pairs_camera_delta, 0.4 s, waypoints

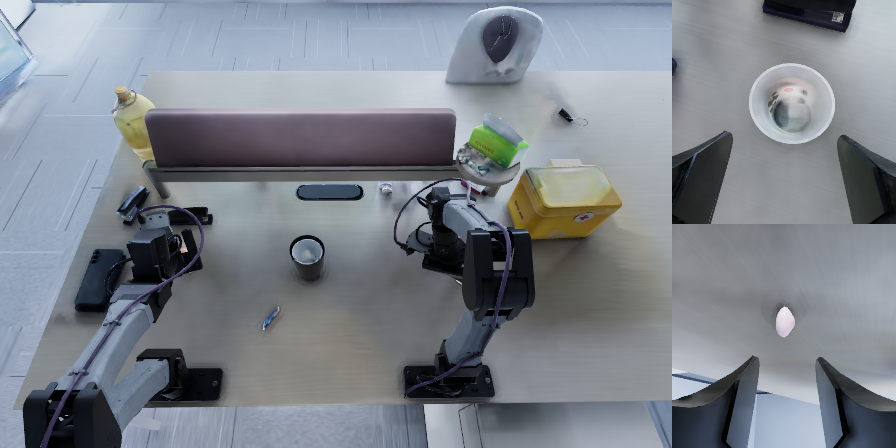R 324 120 992, 26 61 75, 38 -78 50, 46. L -399 82 951, -25 -36 90, 96 -22 18, 86. Camera 954, 0 -55 -84

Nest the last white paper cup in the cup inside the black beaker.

R: position x=+0 y=+0 z=+0 rotation rx=-0.1 ry=+0.0 rz=+0.0 grip=+1 | L: position x=+4 y=-14 z=-6 rotation rx=+3.6 ry=+0.9 rz=+0.6 grip=+1
